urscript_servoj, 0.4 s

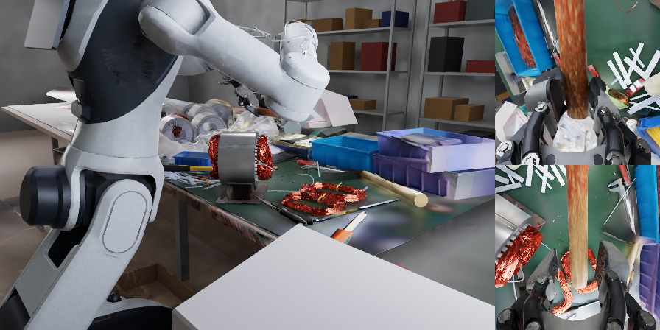R joints -35 -42 45 -113 -33 -33 69, 445 -109 246, 35 50 -79, 94 -17 30, 47. L joints 28 -55 -31 -108 60 -42 -62, 476 48 234, 47 -37 -80, -81 18 -55, 29. Camera -448 -1048 396, 60 76 -24, 79 -62 0
servoj([-0.6180, -0.7286, 0.7794, -1.9719, -0.5786, -0.5717, 1.2076]) # right
rq_move(155) # right
servoj([0.4947, -0.9635, -0.5358, -1.8825, 1.0539, -0.7277, -1.0894]) # left
rq_move(194) # left

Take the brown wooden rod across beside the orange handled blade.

servoj([-0.6173, -0.7499, 0.7572, -1.9457, -0.6161, -0.5727, 1.1882]) # right
rq_move(157) # right
rq_move(255) # left
